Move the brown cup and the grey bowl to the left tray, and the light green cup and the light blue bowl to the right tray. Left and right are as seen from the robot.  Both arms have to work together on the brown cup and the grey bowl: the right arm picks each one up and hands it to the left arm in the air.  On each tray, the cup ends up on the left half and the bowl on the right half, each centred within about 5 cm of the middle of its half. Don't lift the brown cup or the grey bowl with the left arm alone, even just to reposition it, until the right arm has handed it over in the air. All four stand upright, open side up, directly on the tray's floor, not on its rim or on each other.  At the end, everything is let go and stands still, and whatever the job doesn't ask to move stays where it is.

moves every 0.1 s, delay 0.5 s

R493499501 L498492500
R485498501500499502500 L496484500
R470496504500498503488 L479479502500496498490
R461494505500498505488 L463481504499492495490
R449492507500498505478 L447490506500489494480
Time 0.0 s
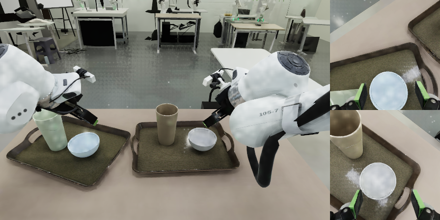C533 R546601390478580555577479560087e599507258 L433602387518584551587511452087e385506253

R445492507500498506488 L443496506500489493489
R443492507500498506477 L440500507500489493478
R444492507501497506487 L441499508501489493488
R449492506501498506480 L448498507501489494479
R455494506500498505489 L453498506502490495489
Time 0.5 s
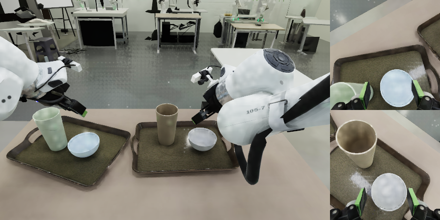C533 R529599391472579555576484563075e596506264 L419594390517583553592506461075e382508248

R470496506500499503488 L467498505501494496487
R480496505 L477499503501496497500
R492499502 L492499502
R498500500
hold
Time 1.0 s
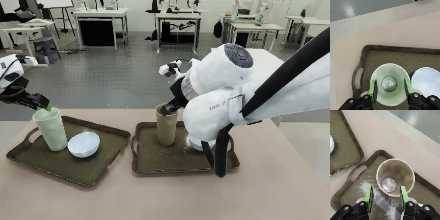C533 R501595393461575554574491566043e589506274 L389594393515580557598495482044e378509245

hold
hold
hold
R499506502 L501507502
R498513504 L501513504
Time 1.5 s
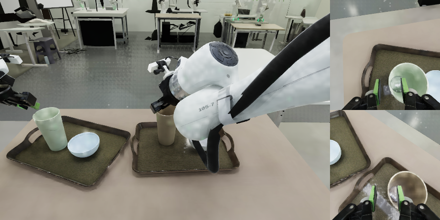C533 R496594395460574554575492566040e587507279 L383593394515580559599493485040e377509246

R497520507 L501521506
R496522508 L501522507
R496518507 L501519505
R496514505 L501516504
R497507504500499501460 L500508502500500500460
R498502502500499501460 L500503501500500500460
R498500500500500501462 L500499500500500500463
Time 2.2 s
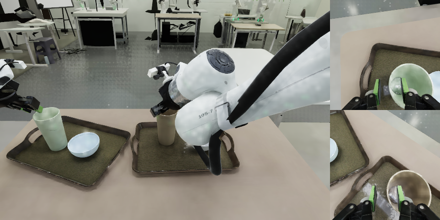C533 R496600396460575554574492566040e585507282 L383599395515580558599492485040e376508251

R499500499500500500472 L500500500500500500473
R500500500500500500482 L501500499500500500483
R500500500500500500492 L501500499500500500493
R499492499500500500493 L500492499500500500493
R500483500500500500493 L500483500500500500493
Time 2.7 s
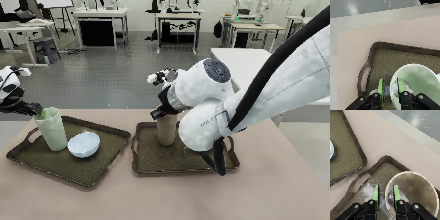C533 R495604398459574553574493567023e584509288 L384605397515580559599493485022e375507257

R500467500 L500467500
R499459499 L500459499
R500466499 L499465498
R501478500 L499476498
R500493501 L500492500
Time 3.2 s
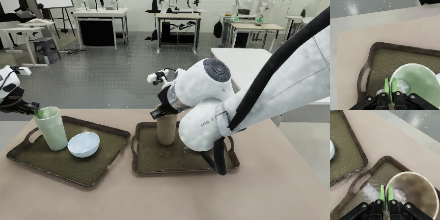C533 R495601398459574554574493567007e585508286 L384602397515579559599493485007e376507254

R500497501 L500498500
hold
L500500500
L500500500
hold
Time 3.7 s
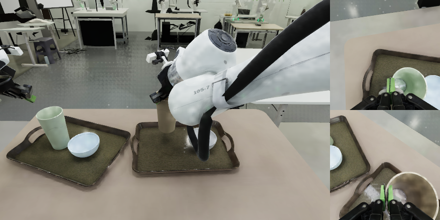C533 R495587398459574553574493567007e586507278 L384587397515579559599493485000e377509246

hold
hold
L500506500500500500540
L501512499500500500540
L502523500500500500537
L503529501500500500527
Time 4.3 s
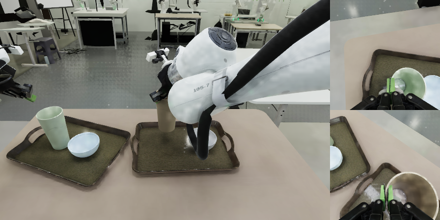C533 R495587398459574553574493567007e587507278 L384587397515580559599493485000e378509247

L503529503501500500518
L503525505501500499509
L503518505
L501514505
L501506504500501500460
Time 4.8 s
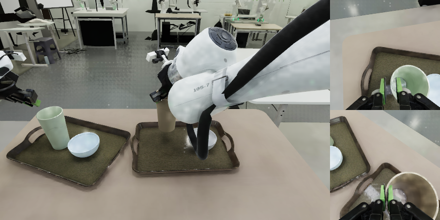C533 R495587398459574553574493567007e587507278 L385596396514580558599493486031e377508250

L500502502500501500460
L500499501500500500463
L501500500500500500473
L501500500500500500483
L500501500500500500493
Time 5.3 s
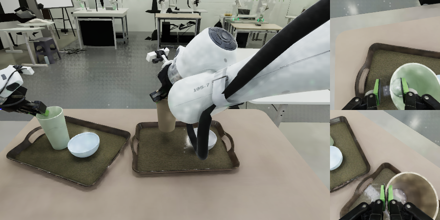C533 R495587398459574553574493567007e587507278 L386605398515580558599493485037e376507258

L500492500500500500493
L500484500500500500493
L500467500
L500458499
L500464499
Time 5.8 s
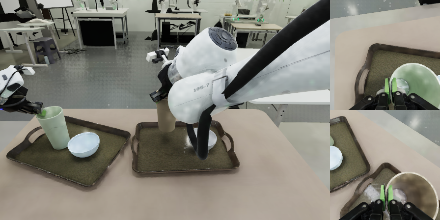C533 R495587398459574553574493567007e587507278 L386605399515580559599493485006e376507257

L500476499
L500491500
L500496500
hold
hold
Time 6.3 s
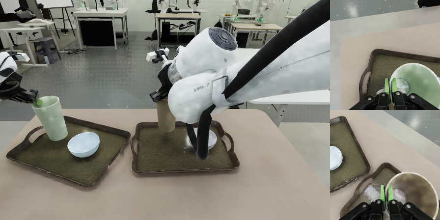C533 R495587398459574553574493567007e587507278 L386589399515580559599492485006e378508251

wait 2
R503494503500499500493 L509497500500501500493
R506488505500497500493 L517496500500503500493
R512475510500494500493 L536493500500505500493
R516467514500492500493 L547490501500507500493
R521458518499490500493 L559488501500508499493
R522455520499488500493 L560488502500509499493
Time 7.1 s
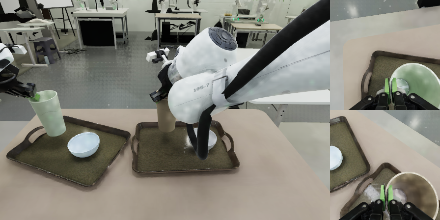C533 R495587398459574553574492567007e587506277 L386587399515580559599493485006e378508248

R520457518499489501493 L561491503500509500493
R518463516499490500493 L562493503499509500493
R512476511500493500493 L563495503499509500493
R507483509500496500493 L563495502500509499493
R502496505 L563499502500509499493
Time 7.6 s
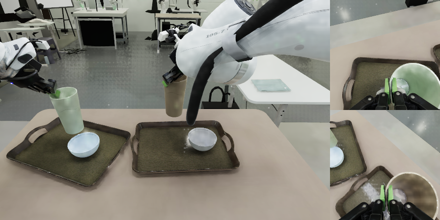C533 R505568406452574547563492578007e591506275 L412582399523579556596493471006e379507250

R500500503 L562501503500509499493
R500501502 L563505504500509500493
R500501502 L563506504500509500493
R500500502 L562509503500509499493
R500501502 L561510503500509499493
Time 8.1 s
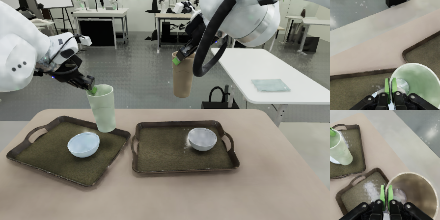C533 R511556411446574541554492584007e593506276 L445580399532580551589493455006e384506260

L554518503500508499493
L547523503500507500493
L526530503500504500493
L512532502
L501530501
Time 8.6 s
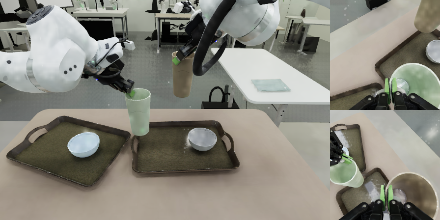C533 R511556411447574541554492584007e593506276 L474583399539580545581493442006e392505272

L501527500
L502518500
L502511500
L501503500
hold
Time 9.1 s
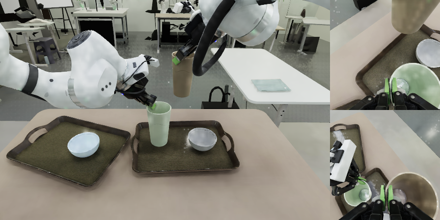C533 R511556411447574541554492584007e593506277 L490600400543580542576493436006e403508284

L500500500501500500534
L501500500501500500534
L501499500500501500532
L500499500500501500522
L498492499500500500513
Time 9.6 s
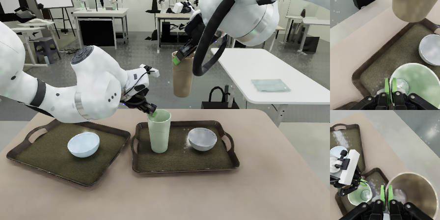C533 R511556411447574541554492584007e593506277 L490605400543580542576492436006e406509286

L496485497
L491474494500501500500
L487467494
L481460497500508499500
L476458501500513499500
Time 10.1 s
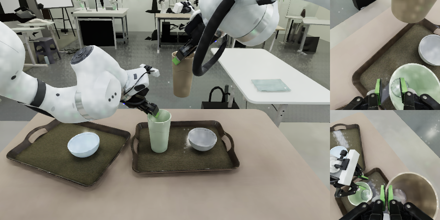C533 R511556411447574541554492584007e593506277 L491604400543580542576493435040e404508285

R493500497500499500493 L471456506500518498500
R486499494 L471456507501521498500
R470499488500496500493 L471456508501522498500
R460499485500495500493 L471456509501522498500
R450500481500494501493 L472456508500521498500
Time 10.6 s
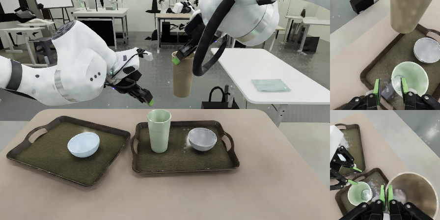C533 R511556411447574541554492584007e592506277 L484588399547579540571493430040e397506278

R448500480500494500493 L471456509500521497500
R446499479500493500493 L474461509500519498500
R445499480500493500493 L477464509499518498500
R446499480500494501493 L485475507499513499500
R446499480500494500493 L489483506500508499500
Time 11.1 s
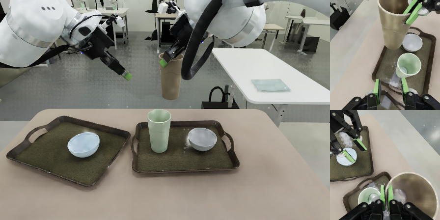C533 R497556405444574537548493587007e590506278 L468564402561577521539494408040e390505276

R451499481501494500493 L496494502500503499500
R455499484500495500493 L499498500
R470499490500496500493
R479498493
R493498498
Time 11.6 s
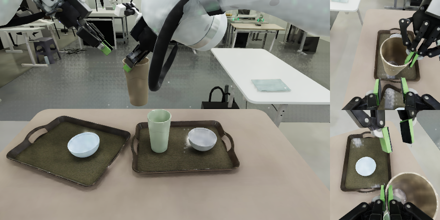C533 R466556392440574529535493593007e583508284 L456546405567574501510493401040e392507286

R497500499
hold
hold
hold
hold
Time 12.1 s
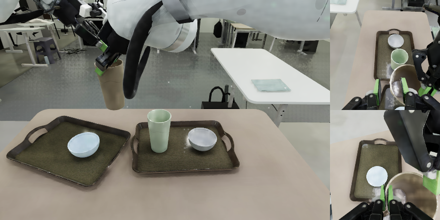C533 R451556386438574525530492595007e578510289 L455545405567574500509492401040e393507287

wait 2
L502507499
L504513498
L505521497
L506522495
L505519495
L505516496
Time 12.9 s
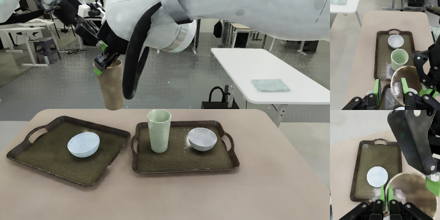C533 R451556386438574525530492595007e577510289 L456545405567574500509492401040e393507287

L502508498500500500460
L501503498500500500460
L500499499501500500463
L500500499500500500473
L500501499500500500483
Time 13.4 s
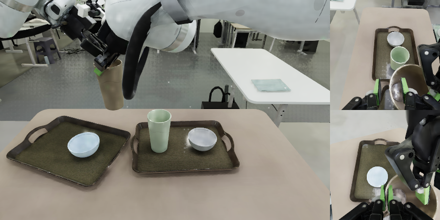C533 R451556386438574525530492595007e577510289 L458556404567574500509492401040e393507286

L500501499500500501492
L500500499500500501492
L500500499500500500492
hold
hold
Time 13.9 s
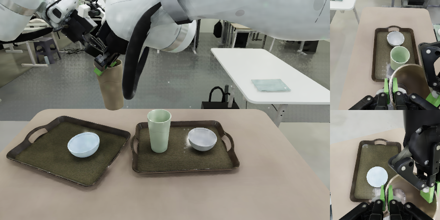C533 R451556386438574525530492595007e577510289 L459557404567574500509492401008e393507285

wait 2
R501499500500499500533
R501498500500500500533
R501498500500500500532
R500500499500500500522
R502492497500500500513 L492502501500496501492
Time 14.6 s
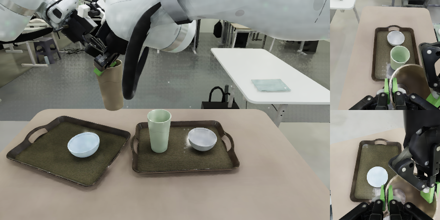C533 R451556386438574525530492595007e577510289 L459557404567574500509492401008e393507285

R505484496 L484505502500493501492
R517475494498502500500 L467511500500487500492
R527474495497503499500 L456515500500482500492
R542500501496505499500 L446518499501479500492
R550527505495508499500 L444518499501478500492
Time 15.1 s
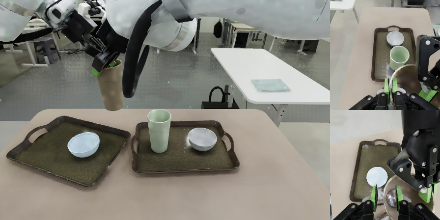C533 R451555386438574526529492595040e579510288 L458557404567574501510492401008e391507283

R555545509495510499500 L443519500501477501492
R552539506495509500500 L444520499500477501492
R552534505495508501500 L445519499500477500492
R554537507495509501500 L444519499500477500492
R553538507495509500500 L444519499500477501492
